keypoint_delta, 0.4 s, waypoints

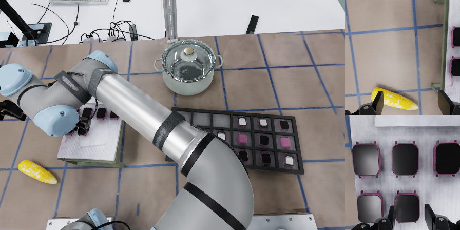R -372 641 244, 1 100 0, 100 -1 -6, 43. L -548 538 244, 0 100 0, 100 0 -6, 75. Camera 813, -5 91 41, 100 5 0

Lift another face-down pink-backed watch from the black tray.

R529449501492500500505500500 L500500500495500500504500500
